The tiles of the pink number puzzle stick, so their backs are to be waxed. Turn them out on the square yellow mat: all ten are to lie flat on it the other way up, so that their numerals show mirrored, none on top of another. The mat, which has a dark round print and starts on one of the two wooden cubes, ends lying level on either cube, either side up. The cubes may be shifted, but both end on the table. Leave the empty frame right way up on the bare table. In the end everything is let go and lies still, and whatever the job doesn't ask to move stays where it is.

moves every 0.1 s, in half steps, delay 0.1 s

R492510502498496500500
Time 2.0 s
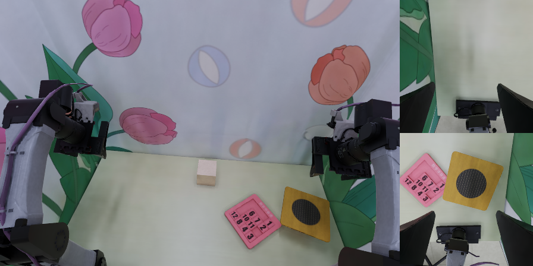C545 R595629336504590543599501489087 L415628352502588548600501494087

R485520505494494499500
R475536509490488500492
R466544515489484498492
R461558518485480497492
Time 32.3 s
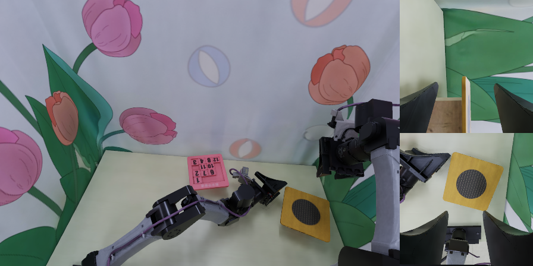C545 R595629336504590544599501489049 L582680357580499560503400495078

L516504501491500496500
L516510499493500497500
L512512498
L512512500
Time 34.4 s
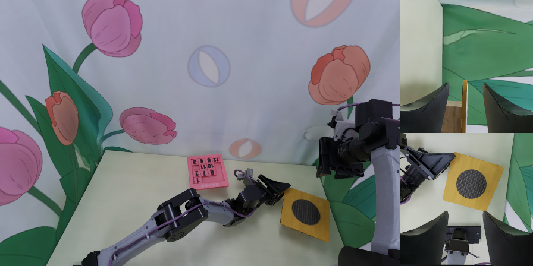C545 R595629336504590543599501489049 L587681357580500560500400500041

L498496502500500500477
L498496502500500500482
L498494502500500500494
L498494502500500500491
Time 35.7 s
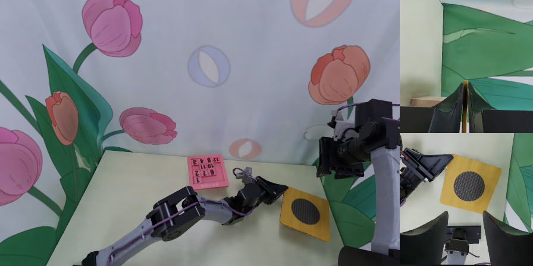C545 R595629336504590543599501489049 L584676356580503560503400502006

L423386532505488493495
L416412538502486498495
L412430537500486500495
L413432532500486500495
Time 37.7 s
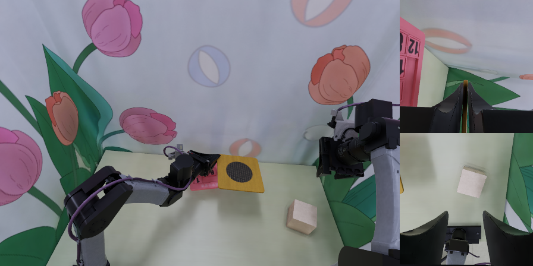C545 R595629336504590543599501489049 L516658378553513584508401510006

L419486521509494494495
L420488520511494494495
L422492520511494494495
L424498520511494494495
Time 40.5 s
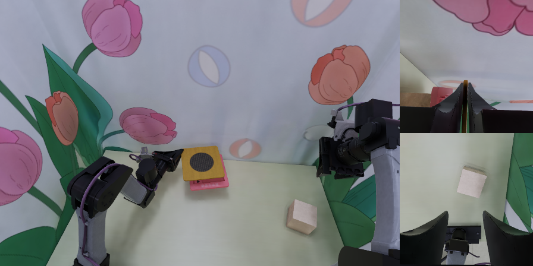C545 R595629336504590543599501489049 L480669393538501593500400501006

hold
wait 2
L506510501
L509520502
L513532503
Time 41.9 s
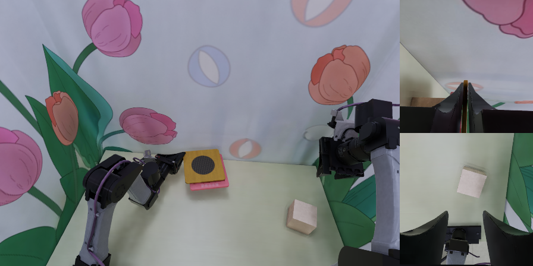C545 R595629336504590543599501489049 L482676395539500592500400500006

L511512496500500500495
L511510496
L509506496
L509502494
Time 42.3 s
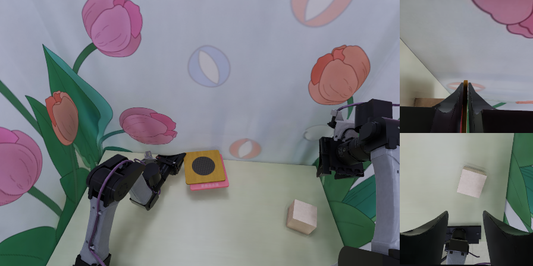C545 R595629336504590543599501489049 L483678395539500592500400500006

L509502494
L509504494
L509504494
L507504494
L502502498
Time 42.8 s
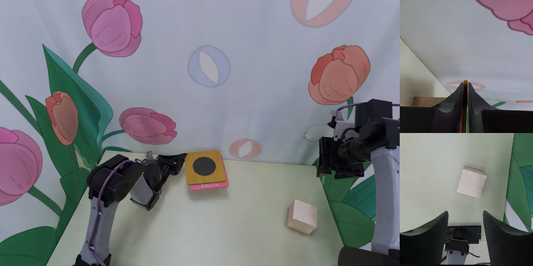C545 R595629336504590543599501489049 L484678395539500592500400500006

hold
hold
hold
hold
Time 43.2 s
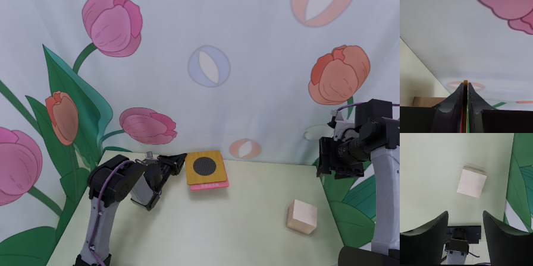C545 R595629336504590543599501489049 L484678395539500592500400500006

hold
L500502498500500500514
L500502498500500500508
L500504498498500500540
L500506498498500502540
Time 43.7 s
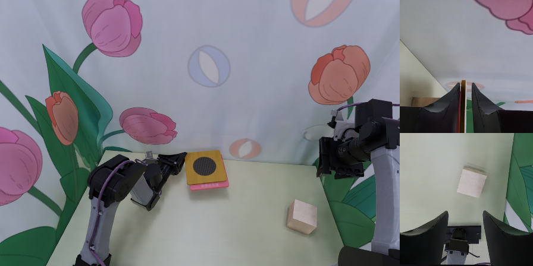C545 R595629336504590543599501489049 L484677395538499592499400499022

L500506498498500502540
L500506498498500502527
L500506498498500502517
L500506498498500502505
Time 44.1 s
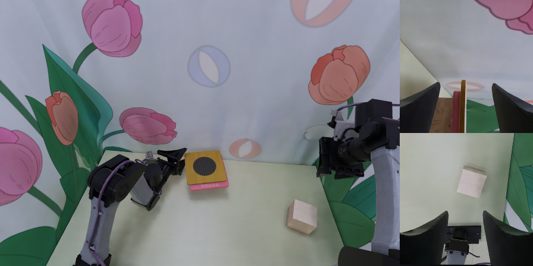C545 R595629336504590543599501489049 L484677395538499592499400499075

L500506498
L500504498
hold
hold
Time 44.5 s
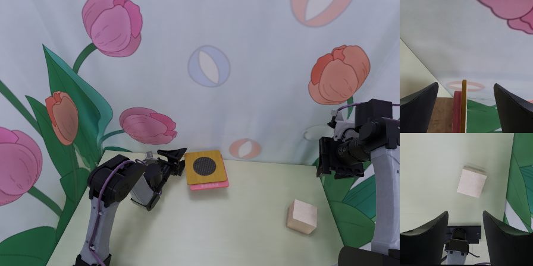C545 R595629336504590543599501489049 L484678395539500592499400500077

hold
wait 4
L497494496500496500500
L494492493500490498500
L487482486502482498500
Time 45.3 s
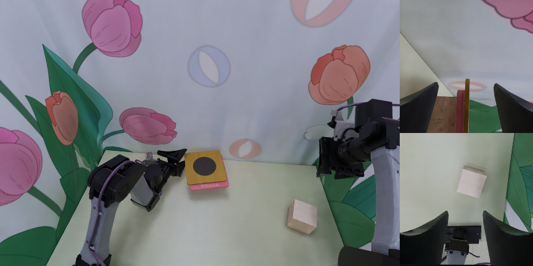C545 R595629336504590543599501489049 L484679394538502593501400501077

L482466483504474497500
L473450479507464494500
L467438476509456494500
L459444468507448494500
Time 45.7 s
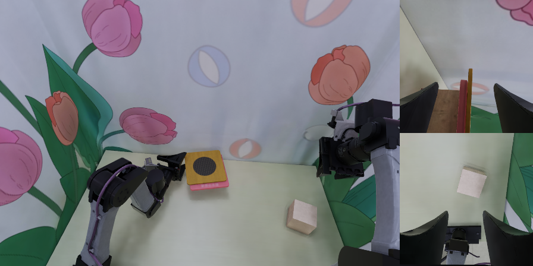C545 R595629336504590543599501489049 L483679389527504596502400503077

L454448465505442495500
L454458456505438495500
L453464449505436495500
L469482441503440495500
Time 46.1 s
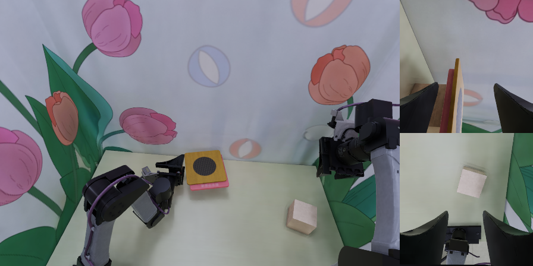C545 R595629336504590543599501489049 L481674382508502600502400502077

L485490436503446495500
L487494448503456495500
L506504462503468495500
L527516474503480495500
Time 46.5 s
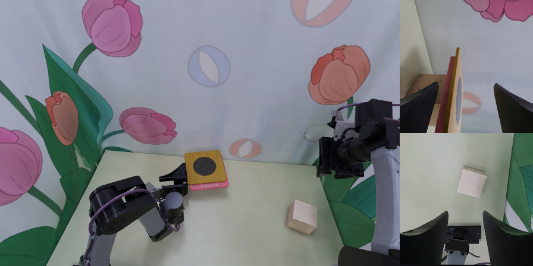C545 R595629336504590543599501489049 L483673369485501599502400501077

L543520479503488495500
L550516486501496496500
L550512494501500496500
L549510498503502495500
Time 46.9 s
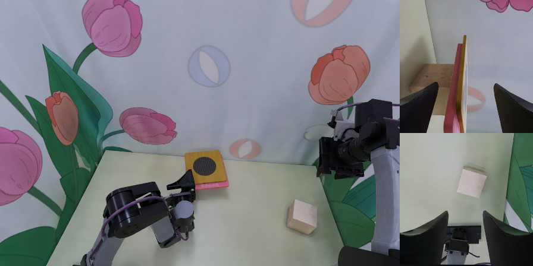C545 R595629336504590543599501489049 L490677365481501598502400501077

L537510501503502495500
L533506501501504496500
L531502504501504496500
L531500504501504496500
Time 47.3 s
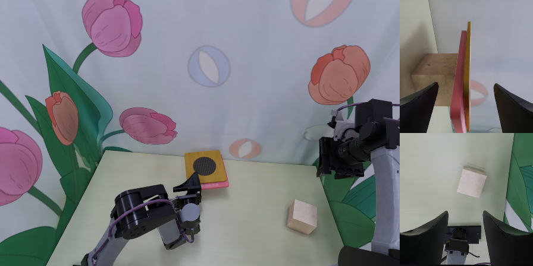C545 R595629336504590543599501489049 L495679364483501599502400501077

L531502504501504496500
L527504505501504496500
L527504505501504494500
L527504505501506496500
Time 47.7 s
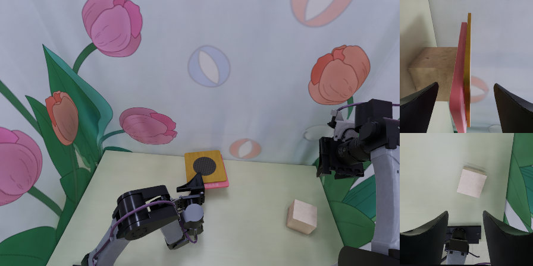C545 R595629336504590543599501489049 L498679364485501599502400501077

L529502504503506493500
L524500505503506493500
L519498504503504493500
L517496505503504493500
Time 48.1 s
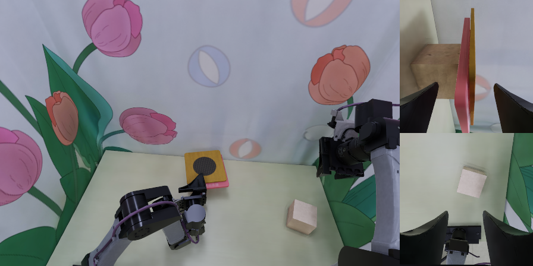C545 R595629336504590543599501489049 L500680364485501599503400501077

L515496505503504493500
L515496505503504493500
L515496505501504494500
L513498503
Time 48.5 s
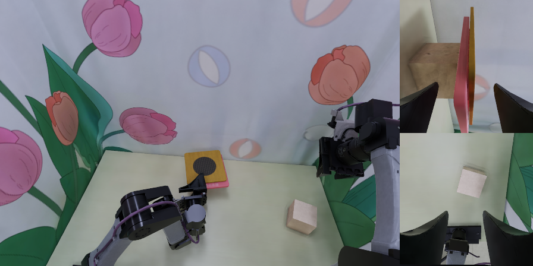C545 R595629336504590543599501489049 L501680364486501599502400501077

L509498502
L504498501
hold
hold
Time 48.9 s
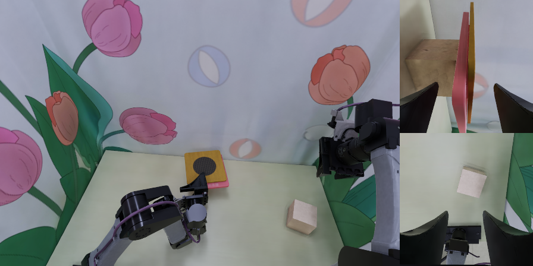C545 R595629336504590543599501489049 L502680364487501599500400501077

hold
hold
hold
L500498502500498502482
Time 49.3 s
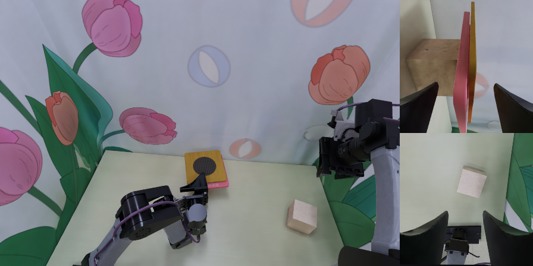C545 R595629336504590543599501489049 L502680364487501599500400501077

L500496500502498500482
L498498500500500502472
L496500501500498502482
L498500498501498504472
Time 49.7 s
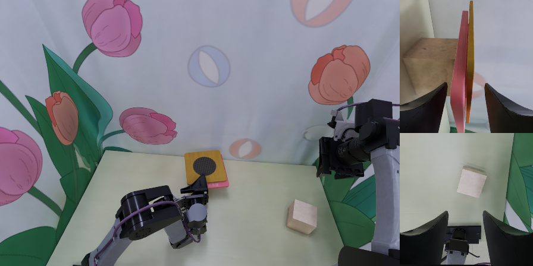C545 R595629336504590543599501489049 L502679364487500599499400500047

L498500498500500502481
L498500500498500502482
L498500500498500502492
L498498500500500500487
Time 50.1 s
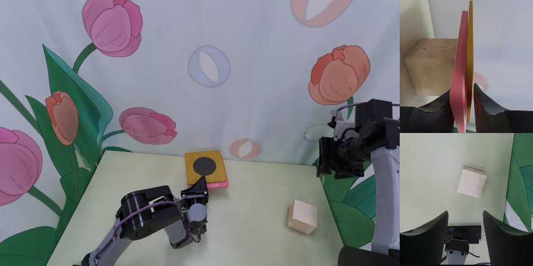C545 R595629336504590543599501489049 L502680364487500599500400500019

L498494498500500500490
L498488498502500498483
L498480498503500495484
L498464500503500495484
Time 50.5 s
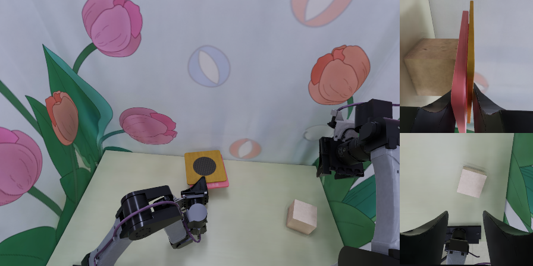C545 R595629336504590543599501489049 L502680364487500599500400500017

L498450500
L498436498
L496428499504500491490
L496436499505500487490
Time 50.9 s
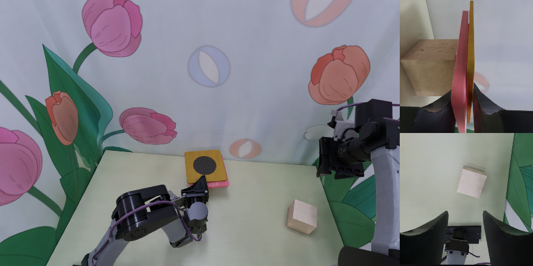C545 R595629336504590543599501489049 L502677364487501599504400502017

L498452498505500487490
L498466498504500489490
L496470499504500491490
L498468498504500489490
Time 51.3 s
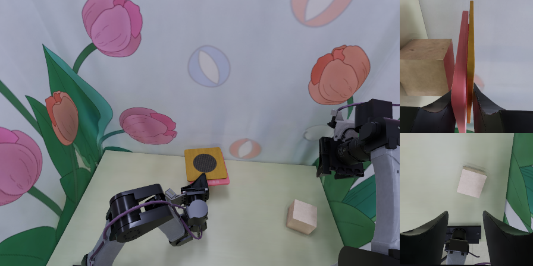C545 R595629336504590543599501489049 L503674364487501599503400501017

L498468498504500489490
L498470500504500489490
L498480500502500491490
L498492500
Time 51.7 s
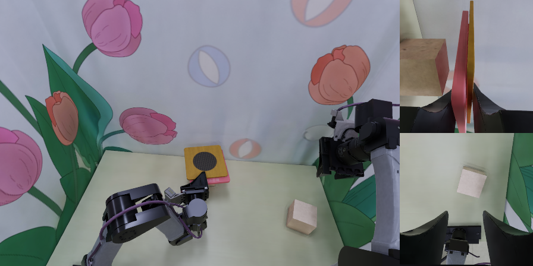C545 R595629336504590543599501489049 L502671364487500599500400500017

hold
hold
hold
hold
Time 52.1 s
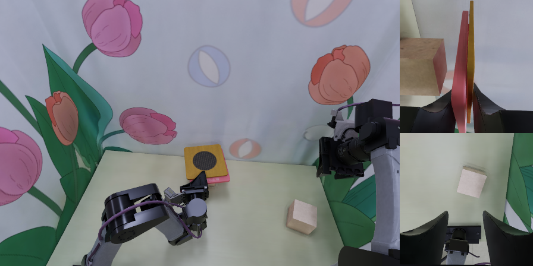C545 R595629336504590543599501489049 L502670364487500599498400500017

hold
L500494498501500506490
L499490496500500512490
L501482494500502520490
L501476494501504526490
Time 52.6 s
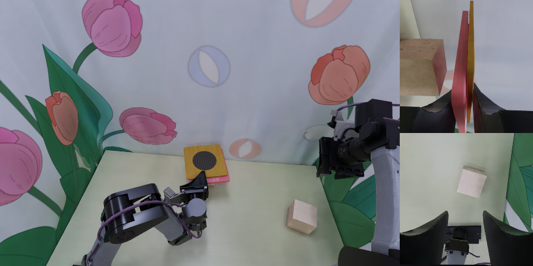C545 R595629336504590543599501489049 L502669364487499599500400500017

L502470489501504536490
L505470487501506545490
L509466486503506553490
L511464483503508556490
